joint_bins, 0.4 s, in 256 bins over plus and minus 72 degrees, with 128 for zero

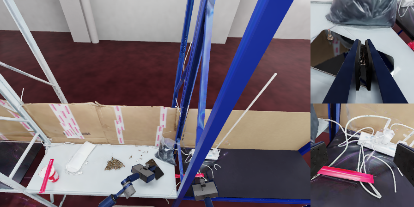R joints -138 69 119 -144 33 34 -15, 388 -400 127, 93 -1 -37, 10 -96 27, 86. L joints -90 -106 146 -95 16 55 -28, 456 -68 64, 55 -59 -59, -56 -79 26, 4. Camera -43 -56 1281, 70 -1 -71, 1 -100 2

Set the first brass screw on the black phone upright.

128 128 128 128 128 128 128 255 136 133 125 140 142 83 133 0
